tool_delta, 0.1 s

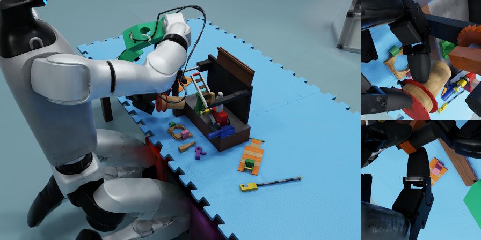R -43 479 848, 10 98 -18, -45 20 87, 12, tips 8 77 123, 4 99 117, -42 46 51. L -59 551 798, 52 -16 -84, -84 -29 -46, 17, tips -4 -77 127, -5 -101 122, -46 -48 60. Camera 655, 0 62 79, 100 0 0

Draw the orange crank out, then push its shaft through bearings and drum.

R500500500500500500488t500499500i500501500m500500500 L500500511500501499483t500500500i500500500
